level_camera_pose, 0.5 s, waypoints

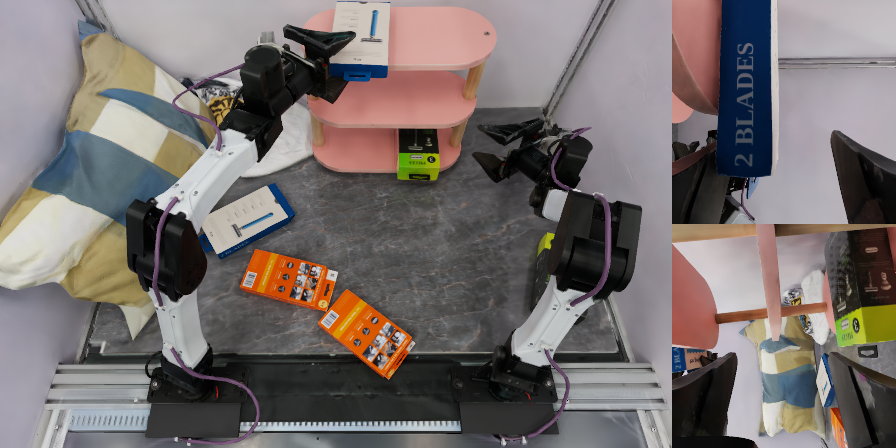R 302 758 654, -53 13 84, 5 99 -12, 77. L 2 545 686, 60 -1 80, 0 -100 -1, 77. Camera 944, -3 86 51, 100 3 0
R575689413447513584505599488077 L500636422560499580500400499077

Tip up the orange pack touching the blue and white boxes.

L492642411560503580502400503077
